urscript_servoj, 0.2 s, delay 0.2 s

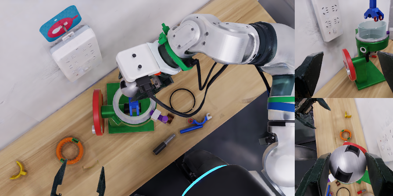R joints -103 -57 41 -4 62 74 50, 278 -14 378, 11 71 -69, 98 -17 -2, 42. L joints 24 59 3 -19 -43 -28 -31, 221 151 251, 66 -75 -1, -74 -65 -17, 69. Camera 127 59 1050, 17 -12 -98, -60 -80 0
servoj([-1.7961, -0.9954, 0.7108, -0.0649, 1.0879, 1.2921, 0.8716]) # right
rq_move(122) # right
servoj([0.4216, 1.0236, 0.0479, -0.3359, -0.7457, -0.4871, -0.5391]) # left
rq_move(33) # left

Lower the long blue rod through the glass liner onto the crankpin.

servoj([-1.7804, -0.9958, 0.7183, -0.0750, 1.0736, 1.2800, 0.8573]) # right
rq_move(159) # right
servoj([0.3939, 1.1008, 0.0556, -0.2597, -0.9449, -0.4062, -0.6741]) # left
rq_move(30) # left
